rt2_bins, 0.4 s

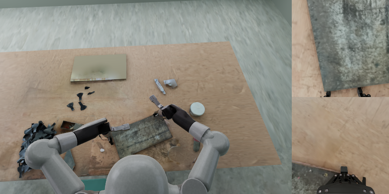R 555 -146 21, 38 24 -89, 53 -85 0, 0. L 374 211 16, 0 0 -100, -97 -23 0, 69. Camera 80 -37 1216, 46 -3 -89, -7 -100 0

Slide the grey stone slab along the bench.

0 124 122 128 129 126 130 255 131 125 128 129 128 124 0
